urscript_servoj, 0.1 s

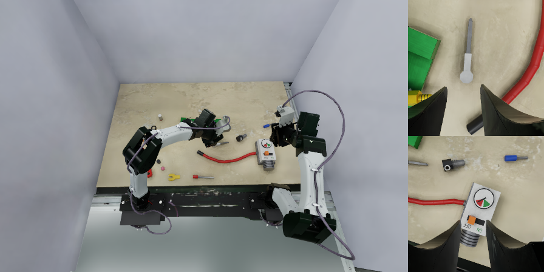R joints -12 53 56 -52 -23 -24, 240 -305 215, 68 25 -69, 35 -94 -1, 30. L joints -45 110 75 -19 17 23, 300 -40 62, 18 -58 -79, -95 -30 0, 42. Camera -163 8 966, 48 0 -88, -1 -100 -1
servoj([-0.2108, 0.9181, 0.9842, -0.9116, -0.4019, -0.4227]) # right
rq_move(169) # right
servoj([-0.7768, 1.9268, 1.3008, -0.3394, 0.2902, 0.4029]) # left
rq_move(133) # left

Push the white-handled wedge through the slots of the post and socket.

servoj([-0.7765, 1.9111, 1.2695, -0.2677, 0.3227, 0.4221]) # left
rq_move(134) # left
